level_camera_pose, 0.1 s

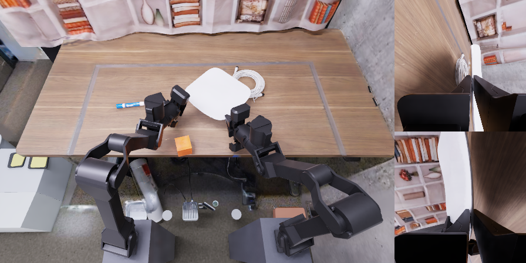R 107 665 419, -45 30 84, 7 95 -31, 2. L -41 663 505, 54 24 81, 32 -95 7, 2. Camera 775, 0 88 48, 100 0 0
R527666355455530584507595469002 L490666376554524581532405507002

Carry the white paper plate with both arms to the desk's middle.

R524667357453531582508595469000 L486667377551524583531405508000
